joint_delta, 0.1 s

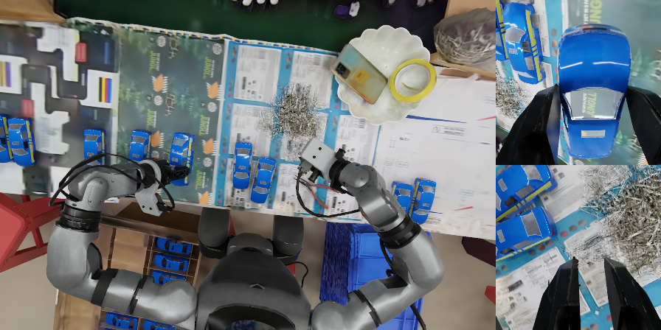R joints -65 -64 56 -11 64 55 28, 276 -95 102, 12 50 -86, 88 -46 -15, 19. L joints -66 92 -66 5 46 -73 -10, 207 200 103, 0 -42 -91, -2 91 -42, 48. Camera 363 53 804, -18 -2 -98, 12 -99 0

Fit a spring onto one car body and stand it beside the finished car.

R464527514533507570475501 L500516490470490521436455
